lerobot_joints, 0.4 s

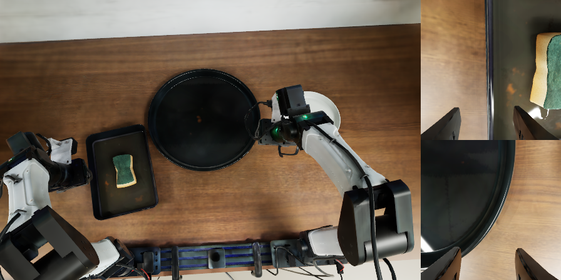R joints 9 87 54 -38 -10 16, 320 -158 95, 29 24 -93, -3 -96 -26, 42. L joints 34 84 51 -53 12 23, 227 358 83, 18 -14 -97, 19 -97 17, 43. Camera -4 13 929, 36 -2 -93, -5 -100 0
{"right_j1.pos": 9.4, "right_j2.pos": 87.4, "right_j3.pos": 54.5, "right_j4.pos": -37.8, "right_j5.pos": -10.5, "right_j6.pos": 15.7, "right_grip.pos": 45, "left_j1.pos": 34.0, "left_j2.pos": 83.9, "left_j3.pos": 51.1, "left_j4.pos": -52.7, "left_j5.pos": 12.5, "left_j6.pos": 23.3, "left_grip.pos": 46}

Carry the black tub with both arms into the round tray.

{"right_j1.pos": 22.4, "right_j2.pos": 85.8, "right_j3.pos": 54.3, "right_j4.pos": -35.7, "right_j5.pos": -5.4, "right_j6.pos": 27.1, "right_grip.pos": 45, "left_j1.pos": 34.1, "left_j2.pos": 84.0, "left_j3.pos": 52.0, "left_j4.pos": -53.0, "left_j5.pos": 13.7, "left_j6.pos": 23.3, "left_grip.pos": 45}
